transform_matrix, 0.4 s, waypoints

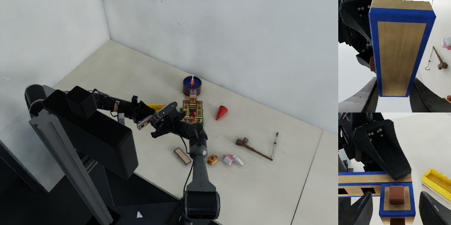R 179 -23 283, 18 86 -47, 97 -24 -7, 48. L 188 14 278, 27 -96 -6, 0 6 -100, 31. Camera -346 -411 1176, 51 33 -79, 53 -85 -1
right matrix: 0.174 0.967 0.185 0.179 0.439 -0.244 0.865 -0.023 0.881 -0.069 -0.468 0.283; gripper: 0.048
left matrix: -0.962 -0.003 0.273 0.188 -0.273 0.063 -0.960 0.014 -0.014 -0.998 -0.061 0.278; gripper: 0.031

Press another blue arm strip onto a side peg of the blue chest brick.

right matrix: 0.160 0.970 0.185 0.177 0.440 -0.238 0.866 -0.031 0.884 -0.057 -0.464 0.290; gripper: 0.049
left matrix: -0.958 -0.031 0.284 0.189 -0.285 0.051 -0.957 0.015 0.015 -0.998 -0.058 0.279; gripper: 0.000
